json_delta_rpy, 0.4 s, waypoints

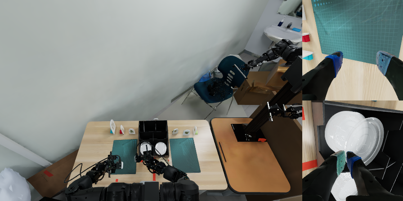R 337 50 89, 61 17 -77, 77 11 63, 1. L 254 270 136, 45 -26 -85, -88 3 -47, 49. Camera -96 -10 1241, 65 1 -76, -1 -100 -2

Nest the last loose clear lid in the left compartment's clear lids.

{"right": {"position": {"x": 3.3, "y": 2.3, "z": -11.7}, "rotation": {"roll": -0.5, "pitch": -0.3, "yaw": 0.0}, "grip": 0.00}, "left": {"position": {"x": 0.1, "y": -0.4, "z": -0.4}, "rotation": {"roll": -0.2, "pitch": -0.2, "yaw": 0.1}, "grip": 0.53}}
